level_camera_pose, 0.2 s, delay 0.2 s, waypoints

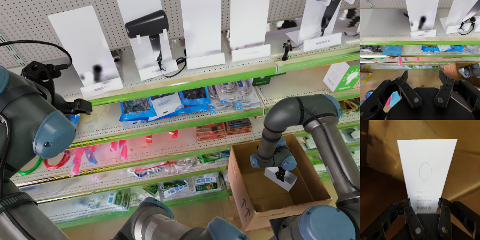R 529 1372 556, 29 91 -30, 73 0 69, 67. L -372 477 415, -7 87 49, 99 0 15, 88. Camera 914, -8 79 61, 99 10 0
R632843389529591470573500569067 L407619354493587549599500515088

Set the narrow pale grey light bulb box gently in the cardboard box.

R632871389525593473574500568026
